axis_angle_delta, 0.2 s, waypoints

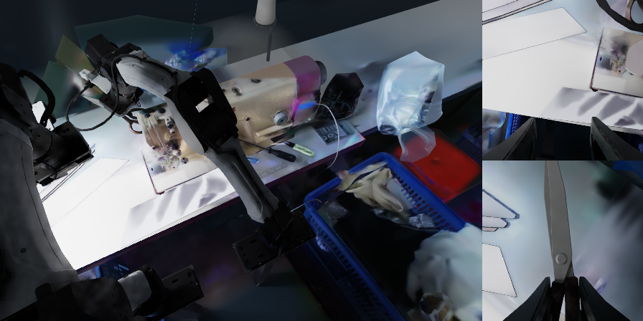R 511 86 128, 39 33 -86, 61 -79 -3, 24. L 257 178 266, 36 2 -93, 21 -98 6, 44. Camera -126 2 703, 47 -24 -85, -44 -90 0

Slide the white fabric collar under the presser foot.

right position: -0.6 1.6 7.0; rotation: 0.71 -0.70 -0.05 9.5; gripper: 0.0
left position: -0.3 -0.6 -0.9; rotation: -0.15 -0.09 0.98 5.5; gripper: 4.4
